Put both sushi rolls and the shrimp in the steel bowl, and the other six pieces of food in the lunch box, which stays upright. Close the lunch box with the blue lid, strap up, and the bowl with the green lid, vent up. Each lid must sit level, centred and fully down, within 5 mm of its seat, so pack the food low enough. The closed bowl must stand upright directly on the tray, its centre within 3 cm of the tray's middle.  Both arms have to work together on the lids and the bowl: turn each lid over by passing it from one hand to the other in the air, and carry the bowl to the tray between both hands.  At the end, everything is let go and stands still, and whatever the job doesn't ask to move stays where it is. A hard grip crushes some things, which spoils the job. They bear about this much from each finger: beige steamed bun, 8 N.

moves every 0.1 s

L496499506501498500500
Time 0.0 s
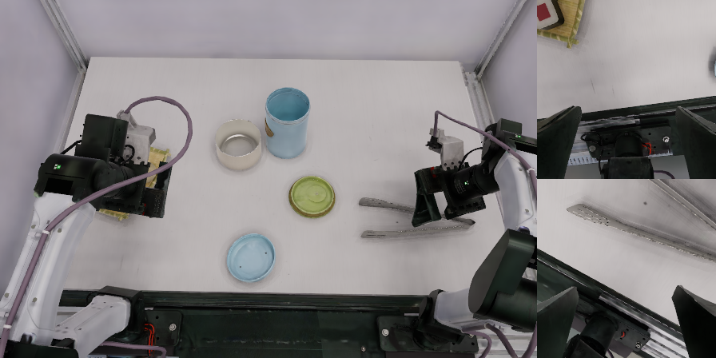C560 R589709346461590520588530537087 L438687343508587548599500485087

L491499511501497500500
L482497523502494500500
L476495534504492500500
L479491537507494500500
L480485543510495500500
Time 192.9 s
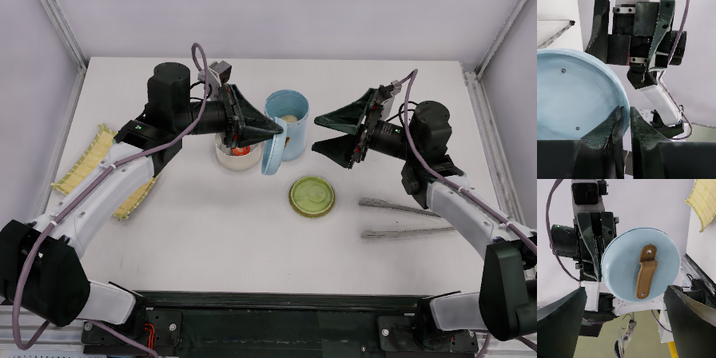C560 R523669369410505543504600499071 L504656365592523532522403507004

R499502505502503501500 L497481507504498496497
R500503504502503501500 L497482506505498497497
R500503504502502501500 L497484506505498498497
R500503503502502500500 L497484506505499498497
R500504503 L497485505505499498497
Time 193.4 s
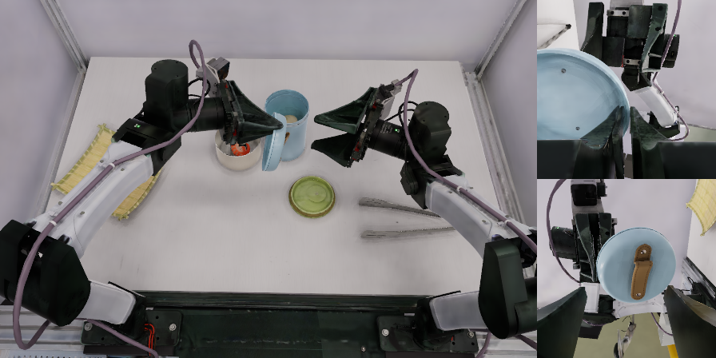C560 R523669370410504544504600500071 L504654366592521534520402506004

R500503501 L499489503504499498497
R500502500 L500495500
hold
hold
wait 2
R496501499500500503500
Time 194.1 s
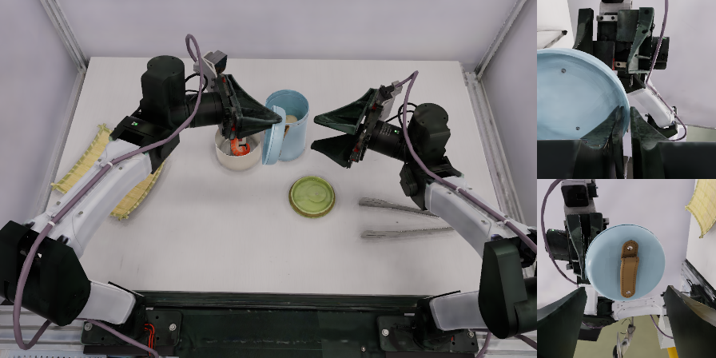C560 R523670370411503545504600500071 L504652367592518535519402503004

R492502499499500505500
R484504498496500511500
R480503499494500514500
R484498500495501513500
R486491502498502511500
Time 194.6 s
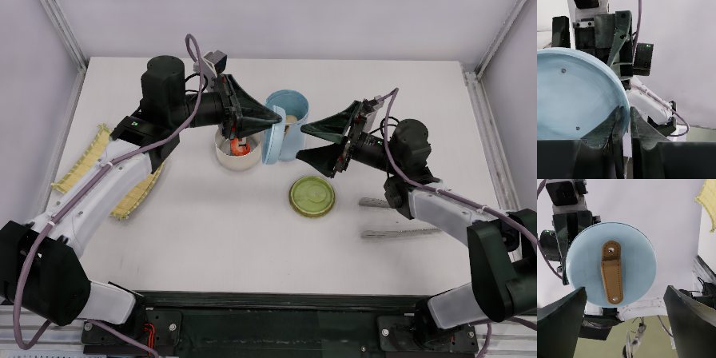C560 R516675368410498544495600494071 L504652367592518535519402503004

R489484503500502509500
R489485502501502507500
R491490503499501505500
R492492504499502504500
R493491505500502503500
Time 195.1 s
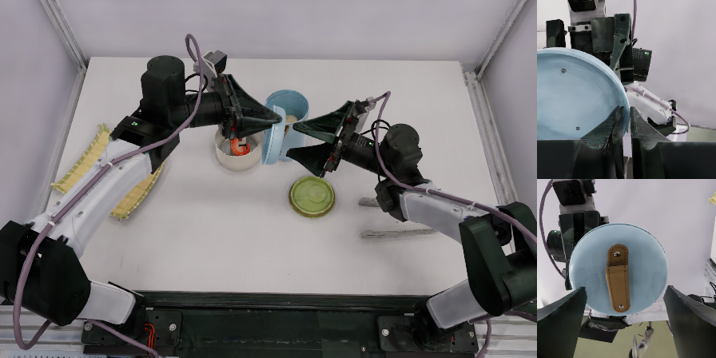C560 R511673368411494545490599494071 L504652367592518535519402503004

R492491504500502503500
R492490504
R494489505
R494488505
R496488505 L500502500
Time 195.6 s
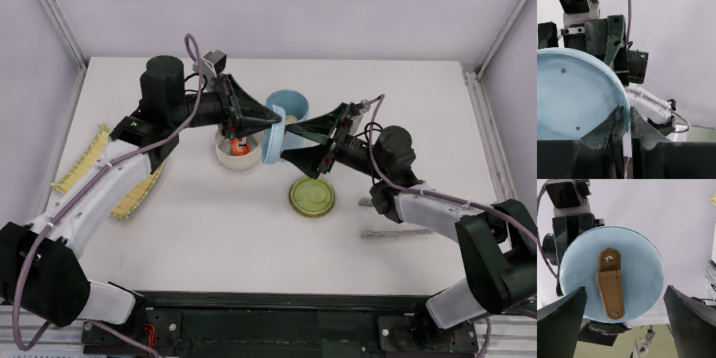C560 R508674368411494545490599493071 L504651367592518535518402503004

R498487505 L500503500
R499487505 L500503500
R499486505 L500503500
R499486505
R499486505
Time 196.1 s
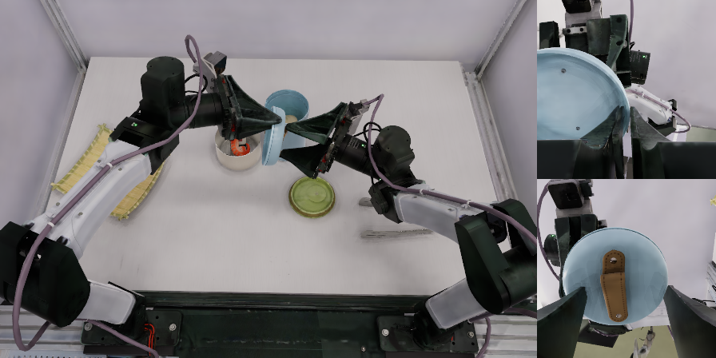C560 R508673368411493546489599494071 L504652367592519535519402503004

R499488504501500502460
R500493502500500501460
R500498501499500500460
R501501500499500500467
R501501500499500500472
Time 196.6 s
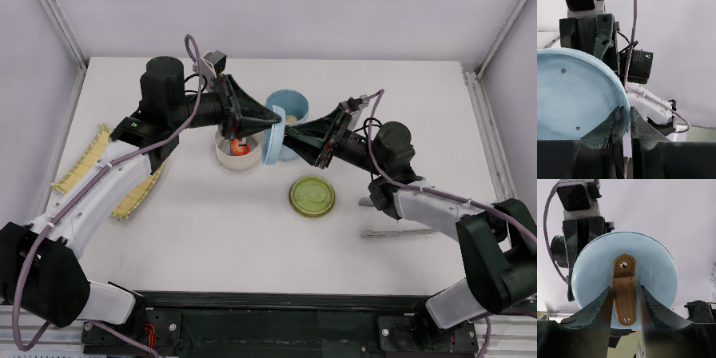C560 R508671369411492546488599494021 L504651367592518535518402503004

R501499500500500500480
R501499500501500500480
R500499500501500500480
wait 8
R500500500500500500516
R500499500500500500516
R500500500500500500516
hold
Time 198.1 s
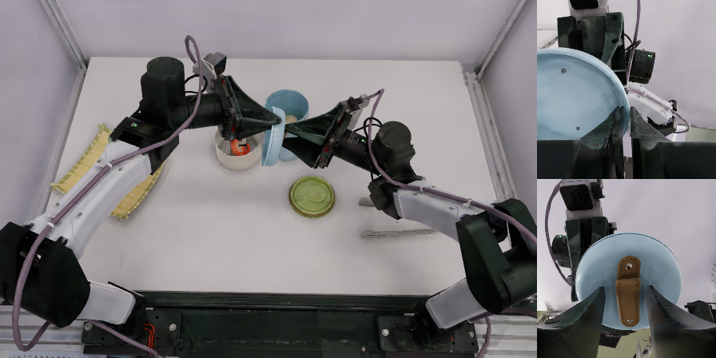C560 R508670369411492546488599494036 L504652366592519535519402504004

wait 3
R502501499499503500500
R503501499499506500500
R506502500498512499500
R508504498497518498500
R508506496495522497500
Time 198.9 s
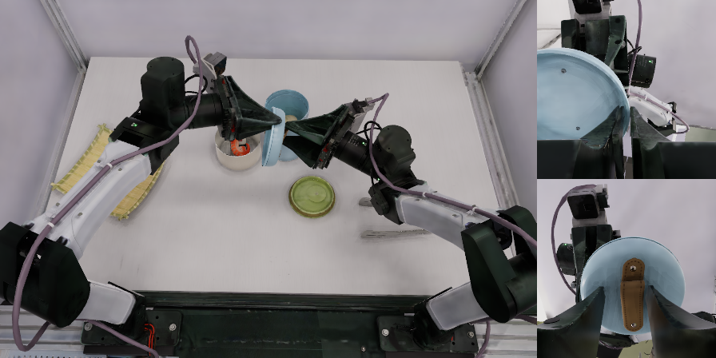C560 R508670370415492553487599495037 L504652366592519535519402504004

R508507498495525497500
R505507500495523497500
R504507502496520497500
R502507503497514497500
R502507503498510497500
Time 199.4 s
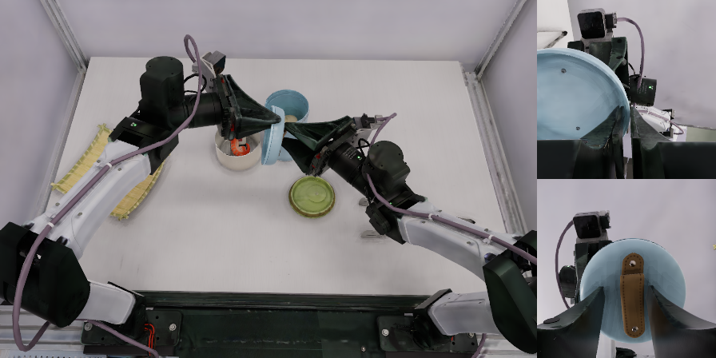C560 R509669370431496572487599493037 L503652367592518536518402503004

R502507501499506497500
R502507499500503497500
R501507497500501497500
R501507497500501497500
R501507497
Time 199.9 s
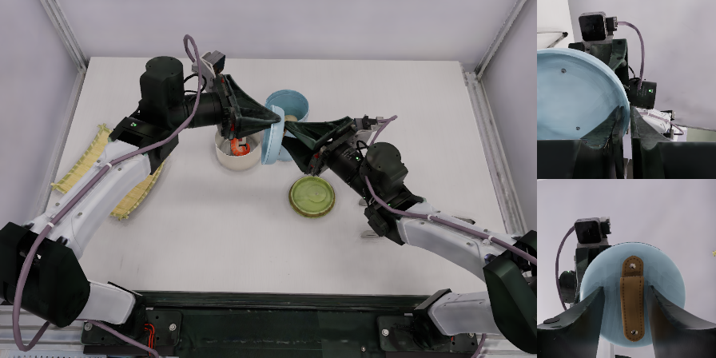C560 R509669370433496574487599494037 L503652367592518536519402503004

R501507496
R501507496499500498464
R501507497499499498464
R501503499499500500476
R501500500500500500481
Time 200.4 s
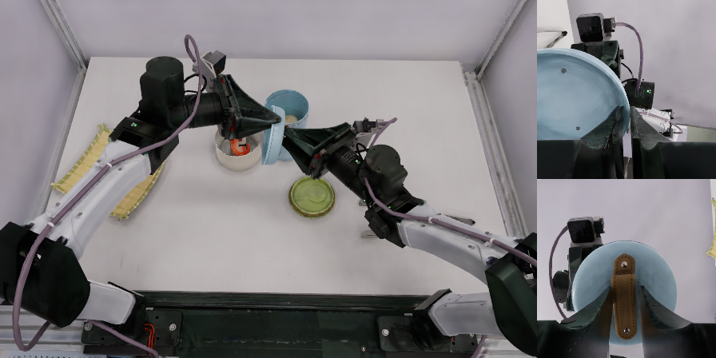C560 R509671369433498574489599493021 L503652367592518535518402503004

R501500500500500500481
R501500500500500500481
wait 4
L499500501499500500527
L500500501499500500527
L500500501499500500524
R500498500
R500497500
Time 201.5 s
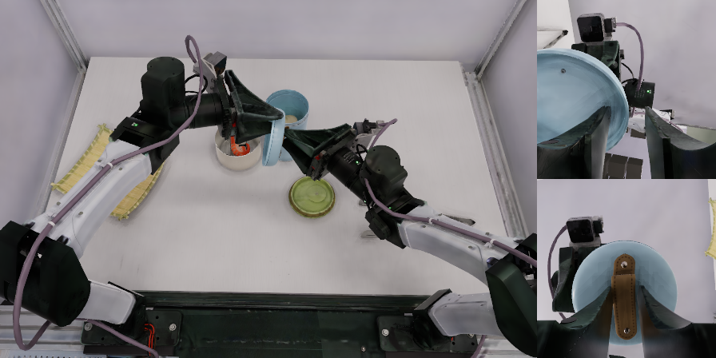C560 R509672369433499574490599492021 L504652367592519535519402504030

R500497500 L500498500
R500497500 L500497499
R499497500 L498497499
R499498500 L496496500
R502498501 L490495500
R505499502501499499490 L484494500
R508501504502498495490 L473491501
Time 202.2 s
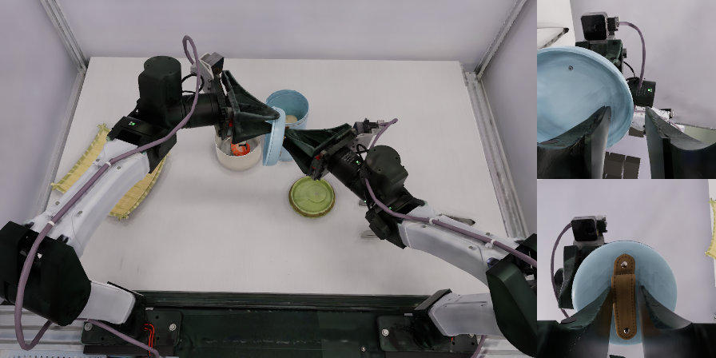C560 R510672369433499575490599493021 L501653367592520534519402506030

R510502506504498491490 L467489499
R508504510506496485490 L462486496504501500508
R503504512507494480490 L461483492505503500508
R499501514509492477490 L469482489506504500508
R498501515510491475490 L477482488506504500500
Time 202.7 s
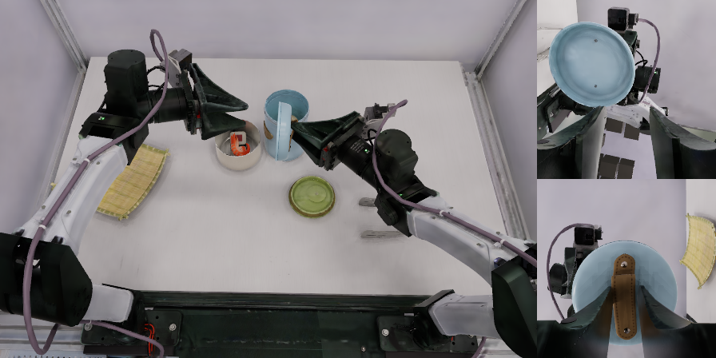C560 R515671374433505574508600501021 L487652370591521536519402510039

R497509516508491473490 L488485487506504500500
R497517516506491471490 L494487487506504500500
R498520516506492470490 L497487490506503500500
R499519516506492470490 L498487491507502499500
R500518516507492471490 L498487493507501499500
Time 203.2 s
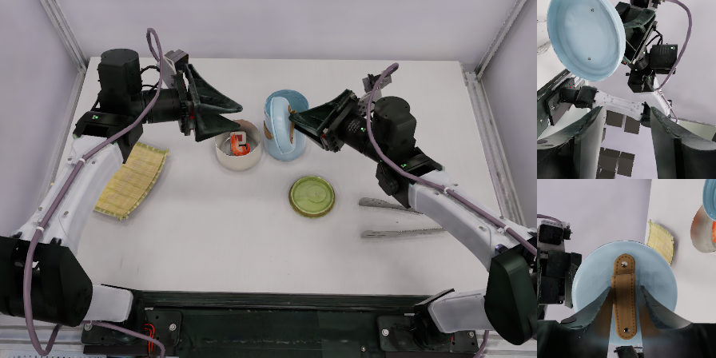C560 R516672381431518570538591514021 L486652369592521534519402509040

R501518517506492471490 L498487493507501499500
R502518517506492471490 L498488495506501500500
R503518517506492471490 L498492497505500500500
R504517517507492471490 L499496500503500500500
R505517518507493471490
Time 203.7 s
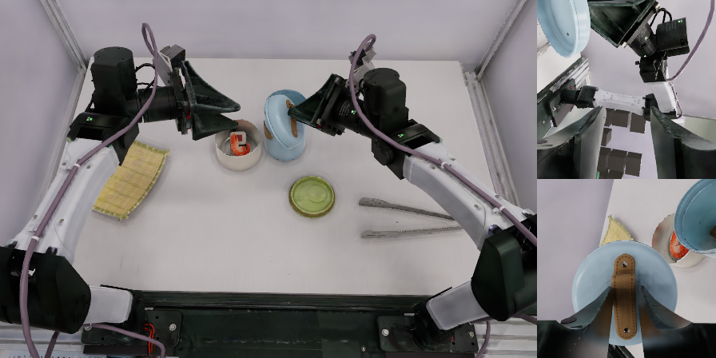C560 R518673388433533567563573527021 L485648367592518534518402504040

R506517519507494471490
R506517520507495471490 L500502501
R506517519507495471490 L500502502
R506517519507495470490 L500502501
R505517518507495470490 L500502501
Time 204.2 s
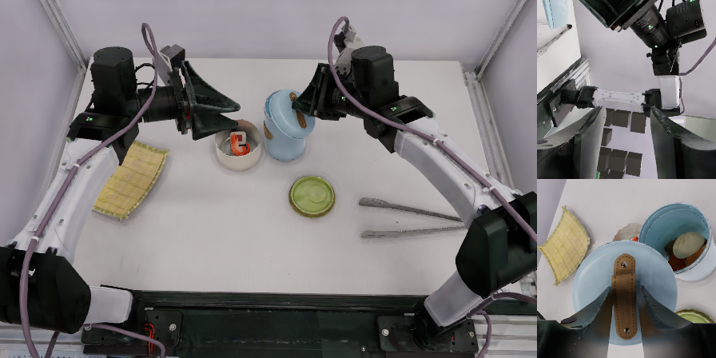C560 R521675396442545568581546538021 L485648367592518534518402503040

R504516518507494470490 L500502501
R505515517507495472490 L500502501
R506515516506496474490 L500502501
R506513513505497478490 L500502501
R505511512504497481490 L500502501
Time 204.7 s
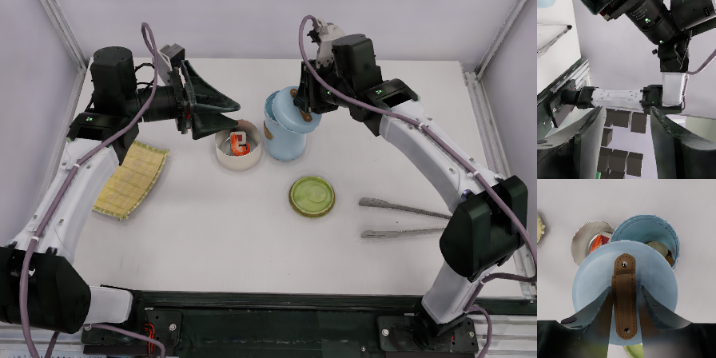C560 R522676402452554569587517547021 L485648367592518534518402503040

R503509511504497482490 L500502501
R502508512504497483490 L500502501
R501508509502498487490 L500502501
R501508508502498489490 L500502501
R501507507501499490490 L500502501
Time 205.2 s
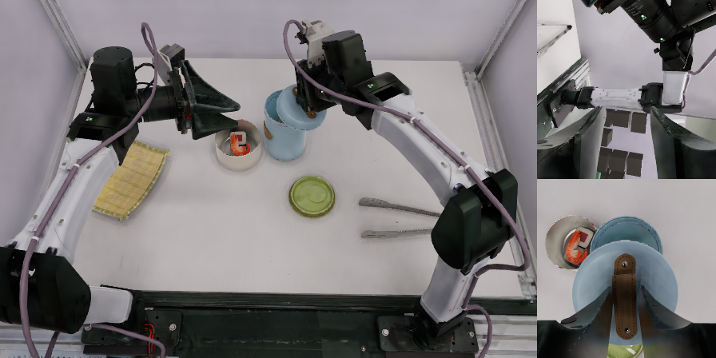C560 R523677405459558570587501550021 L485648367592518534518402503040

R500505506501499493490 L500502501
R498504505500499495490 L500502501
R497504504 L500502501
R497504503 L500502501
R497504504 L501502500
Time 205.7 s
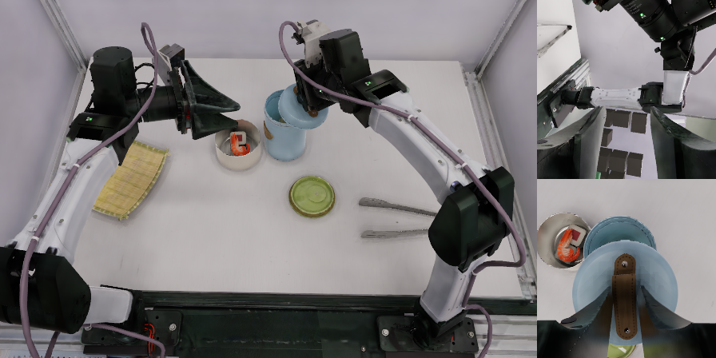C560 R523677406461559571586496551021 L485648367592518534518402503040

R497504502 L500502500
R499503501 L500502501
L501502500
L501502500
R500498500
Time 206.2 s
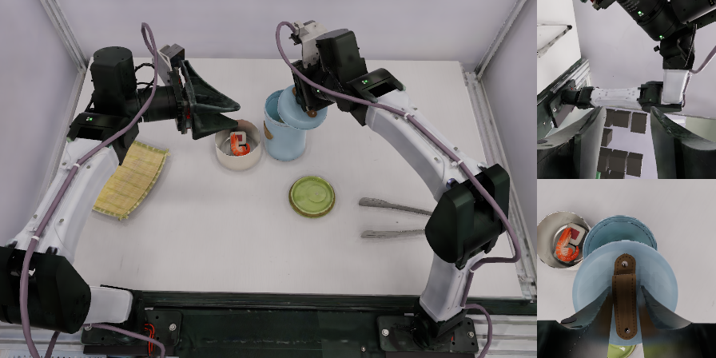C560 R523678406461560570586496551021 L485648367592518534518402503040

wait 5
R497502503501500501490
R495505505502500502490
R489510511504500504490
R484516516506499505490
R485523515505499504490
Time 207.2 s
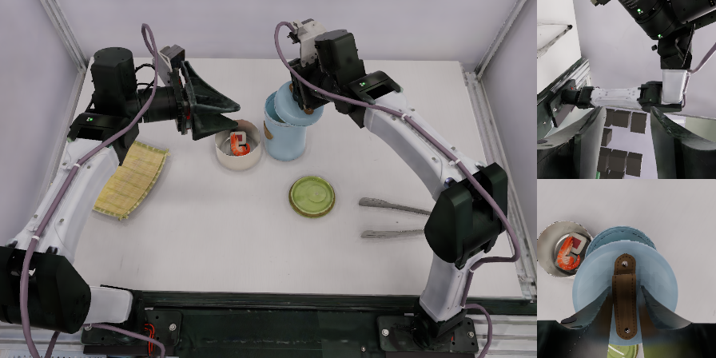C560 R521678409459556572586496551021 L485648367592518534518402503040

R487526513503499504490
R491523509502500503490
R493519507502500503490
R493514508502500503490
R492513509
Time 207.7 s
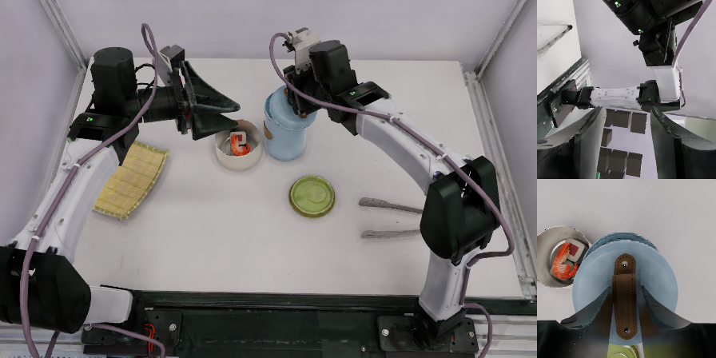C560 R519685412458553574586496551021 L485648367592518534518402503040

R491511510
R491510511
R491506511499500501490
R490499512499500501490
R492499510496500499490
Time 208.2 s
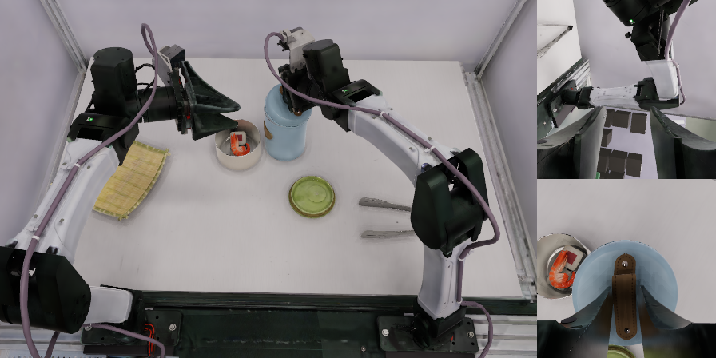C560 R516687416458554573586496552021 L485648367592518534518402503040

R494504506493500497490
R497507503490500496490
R498509501489500495490
R500510498488500494490
R501511497487500494490
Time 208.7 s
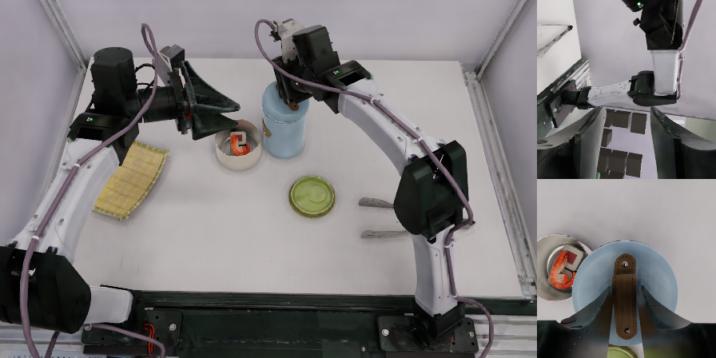C560 R514688418461562568585496552021 L485648367592518534518402503040

R502513494488500494490
R503514493488501494490
R504516491490501495490
R504516491492501496490
R504514491493501497490
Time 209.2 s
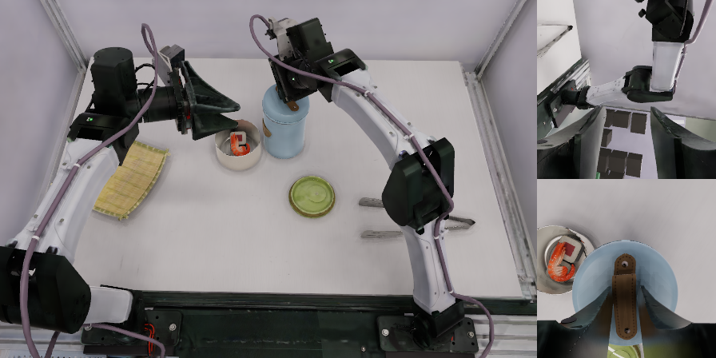C560 R514689419464569563585497552021 L485648367592518534518402503040

R504514491494501498490
R505516490493501497490
R505516490494501497490
R505516490494500497490
R504516490494500498490
R505516490494501498490
R504516490493501498490
R505516490494501497490
R504511492495501498490
R503508494496501499490
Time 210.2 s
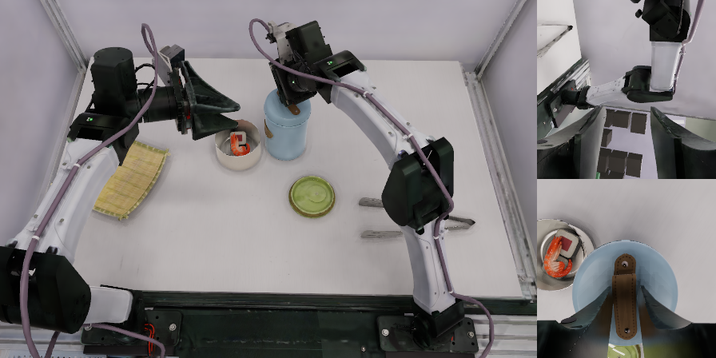C560 R515692417466571562585496552021 L485648367592518534518402503040

R502506495496500499490
R502507495496500499490
R503506495497500499490
R502506495497500499490
R502506495497500499490
R502506495497500499518 L499504503500499502500
R502506495497500499519 L498507505499499505500
R502503495497500499517 L495517510498498511500
R501497499 L493524513498497516500
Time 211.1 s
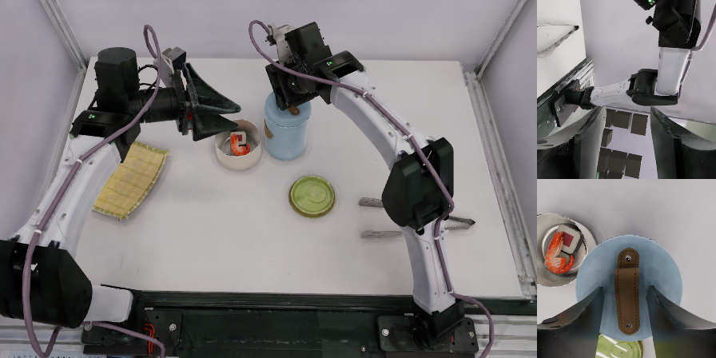C560 R515693416466572560585497552038 L485652369591523535523403507040

R502486500500500500500 L490528516499496521494
R501475500502500501500 L488532517499495525494
R504464496503503502500 L486536517498495527493
R502453497507506504500 L485539517497495529500
R507451490507511504500 L484540515497496529495
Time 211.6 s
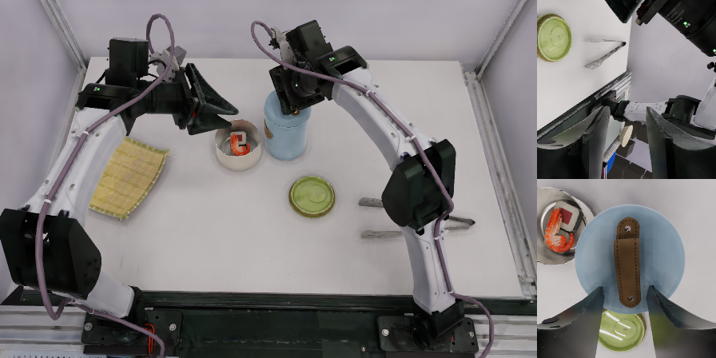C560 R518693410471580553587499549038 L481664378578548540547413513032

R512448483508516504500 L485538513497496528500
R510447485510514505500 L489527507498498522500
R513451481510516504500 L489525506499499521500
R515458481509518504500 L489523508499499521500
R514469485507517503500 L490518509500499519500
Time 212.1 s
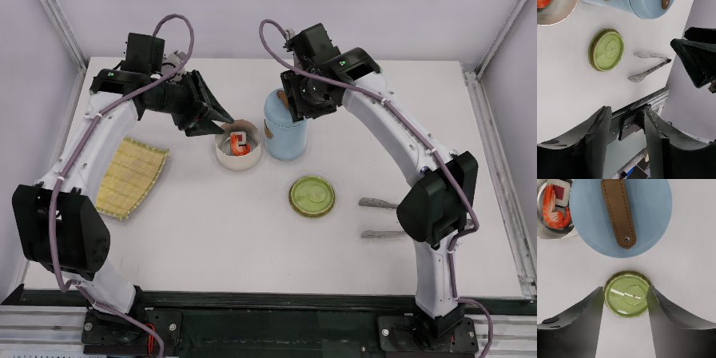C560 R525686396482583553594499533038 L477676383561568540567428520029

R514480484506518502500 L490520510499499520500
R513488484507518502500 L489522510499498521500
R512491487507517502500 L490518509499498519500
R510495490509515503500 L490518509499498519500
R507498496511515505500 L489517509498498519500
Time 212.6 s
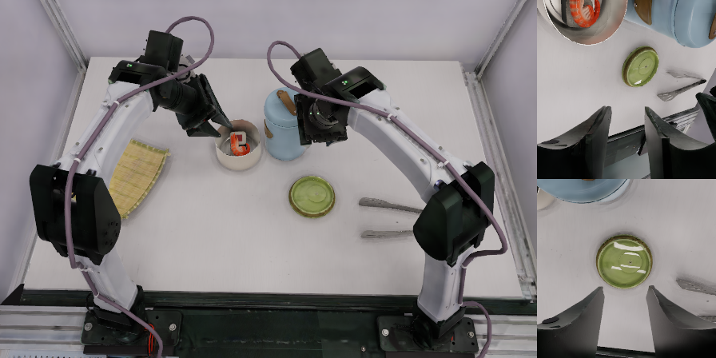C560 R533692382497588547599495516038 L475686388544581540579444525029

R507506496511515505500 L488517511499498519500
R500496506513511506500 L491511507499500515500
R497496510514511506500 L490512505499500515500
R496498511514511506500 L490512506499499516500
R500507505513512505500 L490514509499499518500
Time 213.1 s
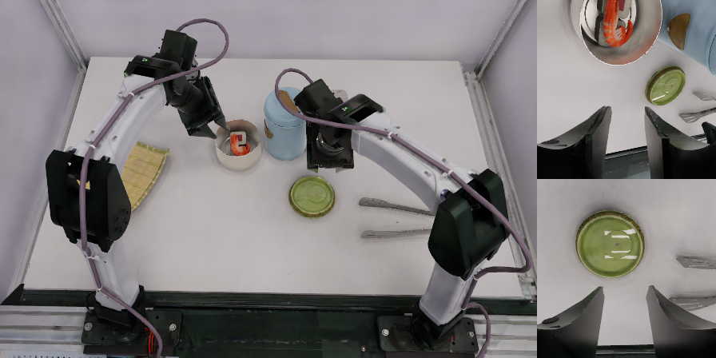C560 R538702373505590544600493504038 L472692392530587539586458528029

R498500508513510505500 L492510506499500515500
R497500510513510506500 L491512506498499516500
R495498513514510506500 L489512506498499516500
R496501511514510506500 L490511508498499516500
R494498512513508505500 L491509506498499514500
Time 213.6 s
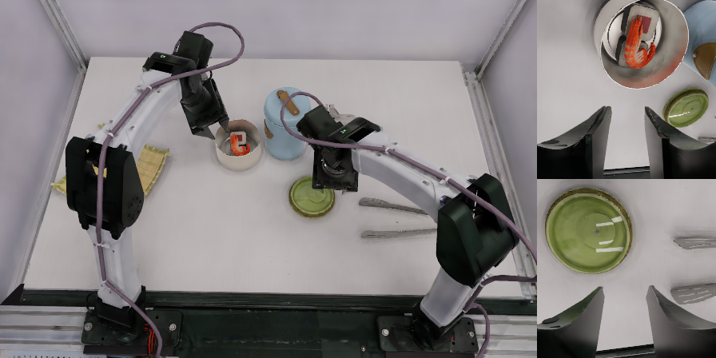C560 R543713364513591539599489491038 L471700397513592537591474532029

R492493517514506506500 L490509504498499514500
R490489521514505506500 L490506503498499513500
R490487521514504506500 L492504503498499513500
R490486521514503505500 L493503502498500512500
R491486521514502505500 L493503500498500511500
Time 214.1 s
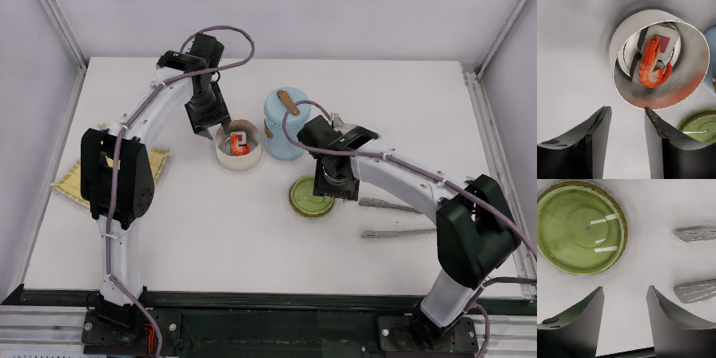C560 R544716362515591538598489485038 L469705400501593536593486534029

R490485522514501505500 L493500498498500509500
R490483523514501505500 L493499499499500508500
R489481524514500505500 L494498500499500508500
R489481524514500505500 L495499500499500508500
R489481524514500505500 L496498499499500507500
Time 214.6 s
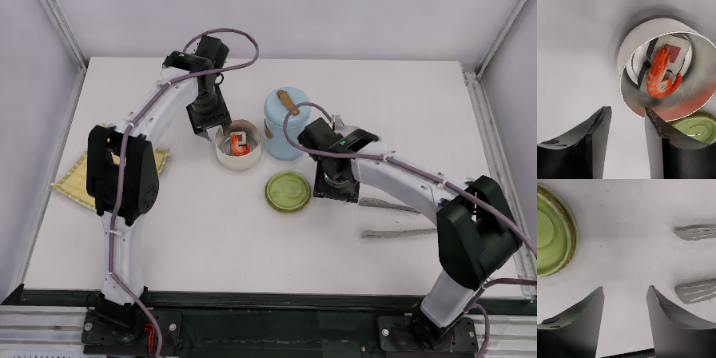C560 R544717361515591539598490484038 L468708401495594535593492535029

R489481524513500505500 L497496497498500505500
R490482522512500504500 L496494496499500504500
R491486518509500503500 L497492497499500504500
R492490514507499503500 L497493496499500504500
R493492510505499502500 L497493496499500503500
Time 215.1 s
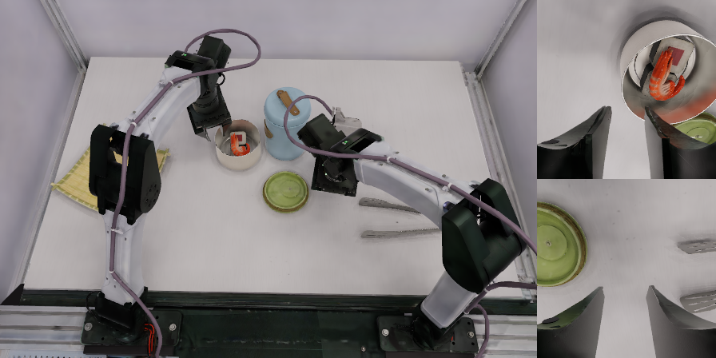C560 R543714366513587547598494483038 L468708401493593535594494535029

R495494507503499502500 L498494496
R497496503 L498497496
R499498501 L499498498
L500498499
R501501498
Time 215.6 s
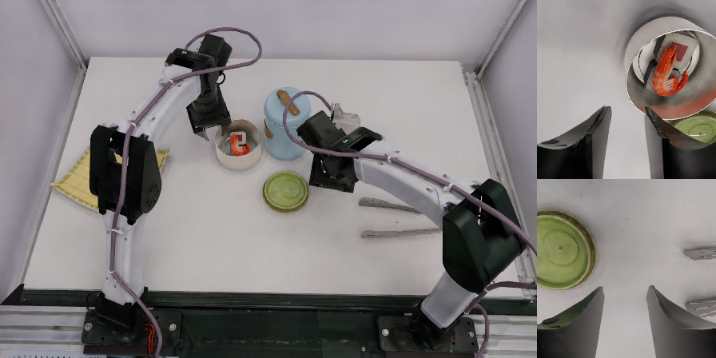C560 R541712368512586549598496483038 L467707400491594534594496535029

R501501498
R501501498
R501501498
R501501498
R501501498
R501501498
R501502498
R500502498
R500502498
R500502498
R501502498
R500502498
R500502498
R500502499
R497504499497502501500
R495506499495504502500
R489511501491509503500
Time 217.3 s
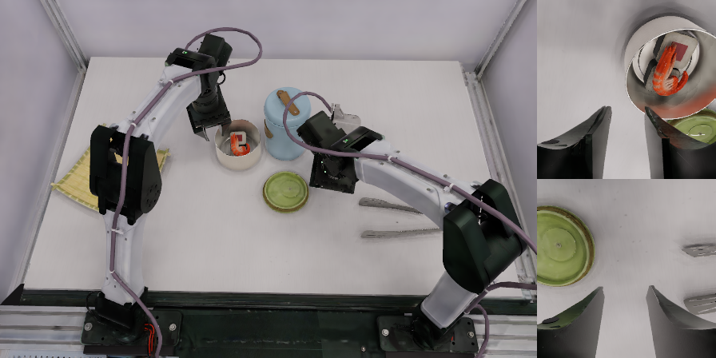C560 R541712367511587547598496483038 L467707400491594534594497535029

R482516503488514505500
R478523503485517506500 L500505501
R479527499483519506500 L500509501
R480526497482520506500 L500519500
R480525498482521507500 L500528498
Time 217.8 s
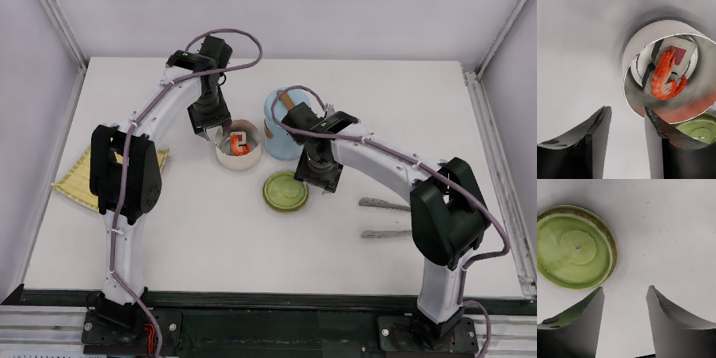C560 R533718368512594532594499467038 L467709400491594534594496535029

R483527498484519506500 L500530497
R488529497486517505500 L501525500
R494524496490512502500 L502516502
R497522497493509501500 L502512502
R498520500496506501500 L501511500
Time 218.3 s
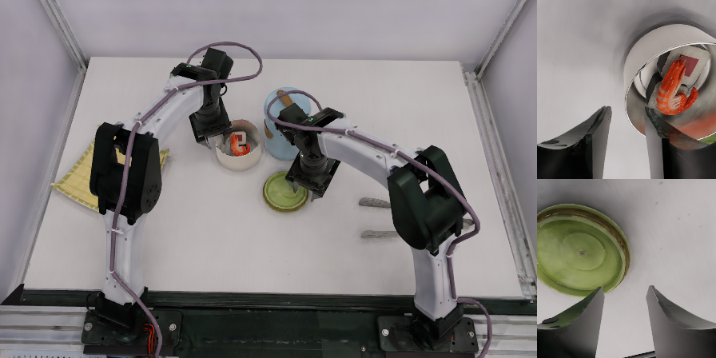C560 R529725366511598519589499455038 L467716400491594534594496535029

R499521501497504500500 L500513498
R500523501497503500500 L500512497
R502525500497503499500 L500510497
R503526498497503498500 L500509497
R503526498497503498500 L500510497
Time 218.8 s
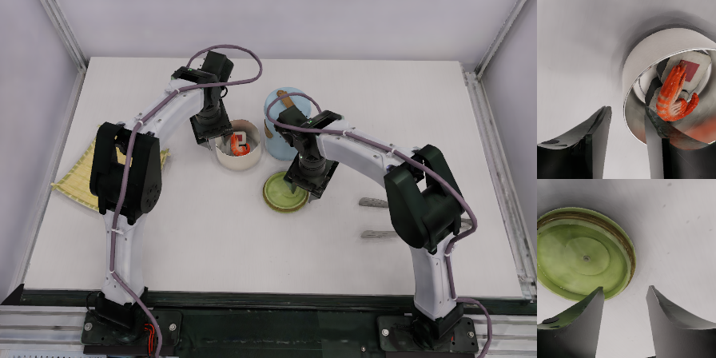C560 R527728367509598519589500454038 L467718401492593535594495535029

R503525498497503498500 L499510496
R503524498497503498500 L499508496
R504523498497503498500 L499508496
R504520498497503498500 L499508495
R504518497497502498500 L499508495
